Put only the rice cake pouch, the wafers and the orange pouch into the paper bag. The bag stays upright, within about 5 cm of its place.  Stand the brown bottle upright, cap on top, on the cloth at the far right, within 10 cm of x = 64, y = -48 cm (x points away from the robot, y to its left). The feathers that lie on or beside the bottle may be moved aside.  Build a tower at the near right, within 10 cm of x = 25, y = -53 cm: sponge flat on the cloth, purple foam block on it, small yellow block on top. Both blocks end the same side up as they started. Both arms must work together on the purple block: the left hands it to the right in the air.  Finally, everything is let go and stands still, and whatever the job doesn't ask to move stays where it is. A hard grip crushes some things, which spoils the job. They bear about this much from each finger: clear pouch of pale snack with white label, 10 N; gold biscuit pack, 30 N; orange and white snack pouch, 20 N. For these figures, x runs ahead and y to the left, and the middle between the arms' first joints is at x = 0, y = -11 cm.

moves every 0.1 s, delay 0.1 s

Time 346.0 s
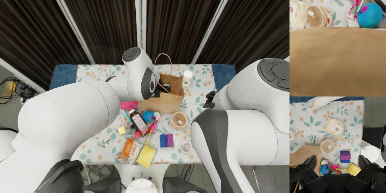C567 R557639284502600503500503400085e556558163 L521686331537593498408537515048e453565243

hold
hold
L499500498
L499500498
L499500498
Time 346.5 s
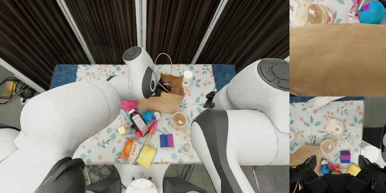C567 R557639284502600503500503400085e556558163 L521686331538593497409538515048e453566244

L499500498
L499500499
hold
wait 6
L499499499500500500521
L499499499500500500521
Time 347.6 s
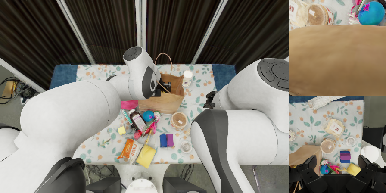C567 R557639284502600503500503400085e556558163 L521686331538593497409538515056e453566244

L499499499500500500520
L499499500501500500506
hold
hold
hold
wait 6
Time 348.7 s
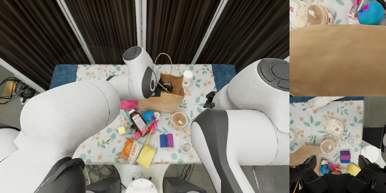C567 R557639284502600503500503400085e556558163 L521686331538593497409538515069e453566244

hold
L500500498
L500500498
L499500498
L499500498
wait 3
